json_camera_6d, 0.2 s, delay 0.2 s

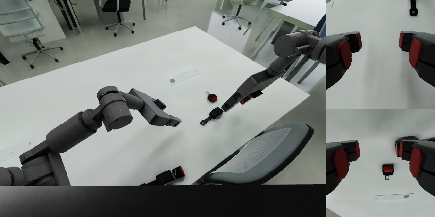R 409 -23 897, -11 43 89, -90 34 -28, 106. L 36 31 844, 43 16 89, 60 68 -42, 106. Base. Head 0 52. Camera 765, 0 -62 -79
{"right": {"position": [0.409, -0.023, 0.897], "rotation": [0.427, 0.833, -0.352, -0.898, 0.342, -0.278], "gripper": 0.106}, "left": {"position": [0.036, 0.031, 0.844], "rotation": [0.669, -0.716, -0.199, 0.604, 0.680, -0.416], "gripper": 0.106}, "base": [0.000, 0.000, 0.000], "head": [0.000, 0.907]}

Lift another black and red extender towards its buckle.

{"right": {"position": [0.409, -0.023, 0.897], "rotation": [0.426, 0.833, -0.352, -0.898, 0.343, -0.276], "gripper": 0.106}, "left": {"position": [0.036, 0.031, 0.844], "rotation": [0.670, -0.716, -0.198, 0.604, 0.680, -0.416], "gripper": 0.106}, "base": [0.015, 0.012, 0.000], "head": [0.000, 0.906]}
